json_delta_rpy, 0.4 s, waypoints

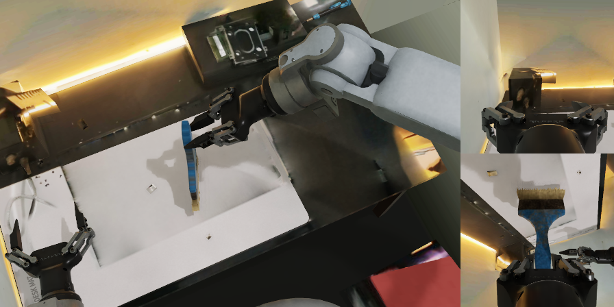R 531 -72 193, 22 77 -60, -90 39 17, 30. L 547 204 115, 96 -14 -25, -14 -99 1, 102. Camera 158 33 1090, 33 -16 -93, -44 -90 0

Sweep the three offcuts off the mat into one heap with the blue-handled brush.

{"right": {"position": {"x": 9.9, "y": 50.3, "z": -0.5}, "rotation": {"roll": 0.5, "pitch": -3.7, "yaw": 10.1}, "grip": 0.00}}
